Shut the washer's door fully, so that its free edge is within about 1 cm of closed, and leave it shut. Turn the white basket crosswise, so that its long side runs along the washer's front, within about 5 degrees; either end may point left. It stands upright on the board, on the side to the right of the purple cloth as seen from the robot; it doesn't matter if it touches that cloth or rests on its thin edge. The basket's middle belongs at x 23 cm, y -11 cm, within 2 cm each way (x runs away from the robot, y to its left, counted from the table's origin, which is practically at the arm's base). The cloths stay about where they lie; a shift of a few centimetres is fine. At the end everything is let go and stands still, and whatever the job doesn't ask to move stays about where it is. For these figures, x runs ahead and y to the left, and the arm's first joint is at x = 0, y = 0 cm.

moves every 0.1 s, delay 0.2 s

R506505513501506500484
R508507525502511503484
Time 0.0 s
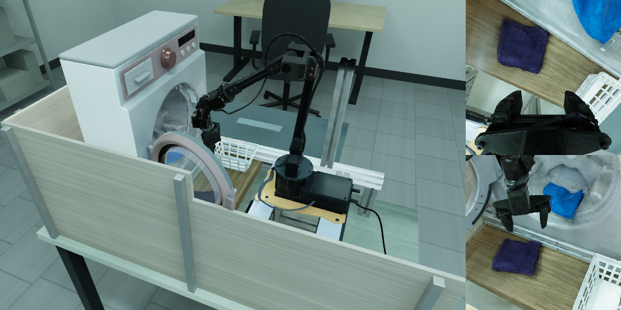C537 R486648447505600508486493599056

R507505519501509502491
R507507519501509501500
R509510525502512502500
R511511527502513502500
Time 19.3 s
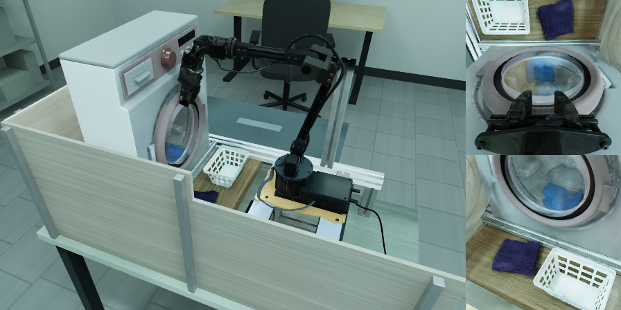C537 R472608451470594513461500408038

R520478493
R512487495
R508495498
R506500498
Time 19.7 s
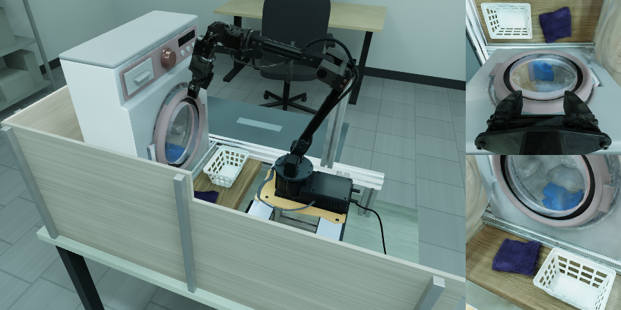C537 R479599449469594514461501408055

R506500498
R506499498
R506500498
R503500499
R502500499
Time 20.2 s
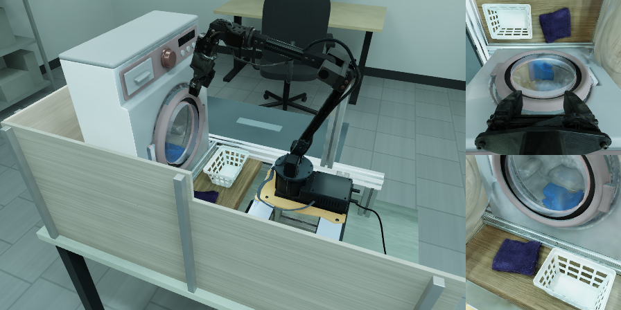C537 R480599448469594514461501408055

R502501500
hold
hold
hold
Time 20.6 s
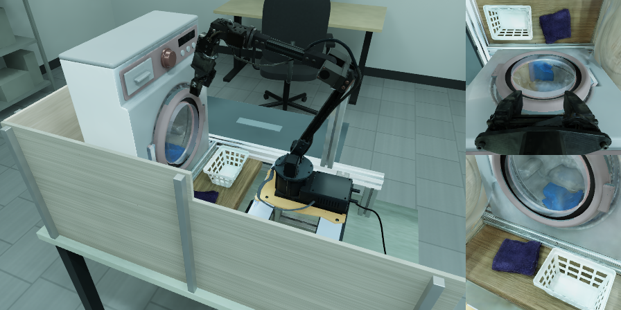C537 R480598448469594514461501408055

hold
hold
hold
hold
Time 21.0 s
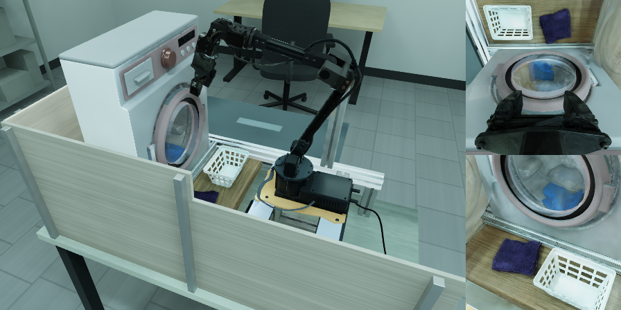C537 R480598448469594514461501408055

hold
hold
hold
hold
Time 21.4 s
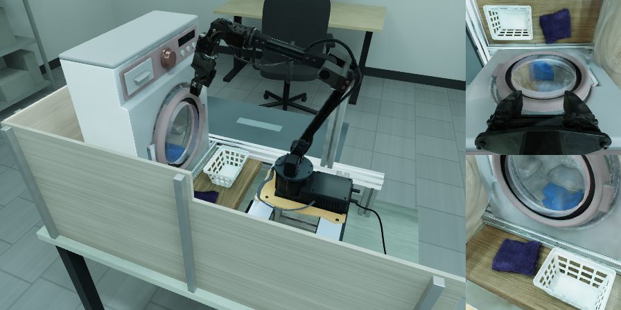C537 R480598448469594514461501408055

hold
hold
hold
hold
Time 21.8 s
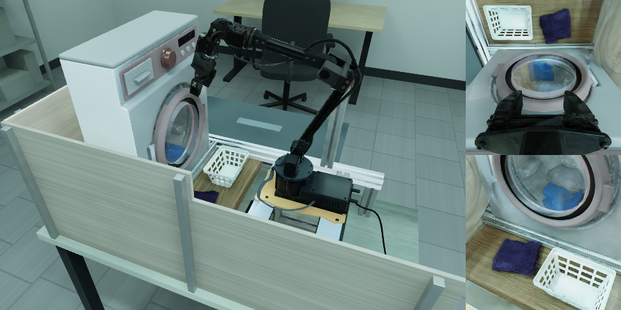C537 R480598448469594514461501408055

done
